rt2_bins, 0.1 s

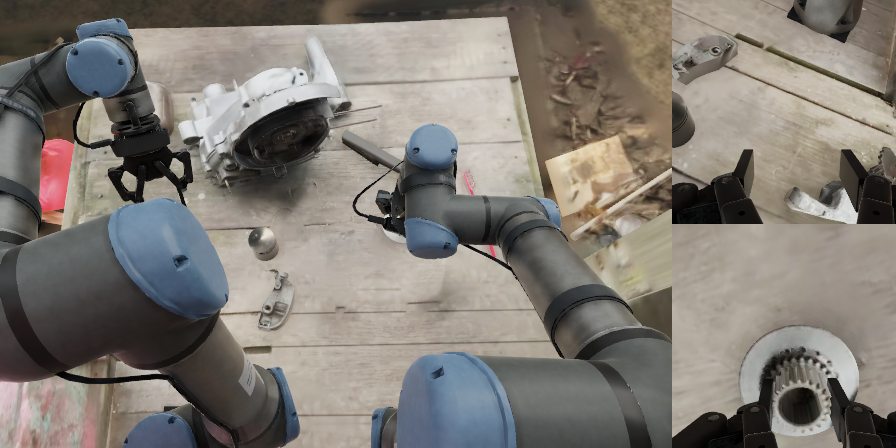R 433 -145 50, 0 0 -100, 26 97 0, 38. L 409 316 170, -67 -15 -73, -40 90 17, 61. Camera 72 1 979, 35 0 -94, 0 -100 0

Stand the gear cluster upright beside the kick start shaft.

0 125 137 141 134 126 128 254 123 109 139 129 119 152 80
